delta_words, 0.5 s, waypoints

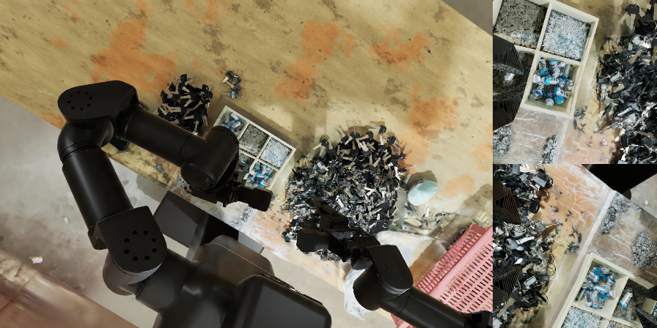R 185 984 -345, -32 95 3, 7 -1 100, 51. L -1 985 -238, 30 95 -11, -27 -3 -96, 21. Camera 1069, 0 98 -20, 100 0 0

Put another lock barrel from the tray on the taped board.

R right 18 down 1 near 29 tipnear 1 ccw 1 tipright 2 open 1 L right 26 down 1 near 6 tipaway 1 open 1
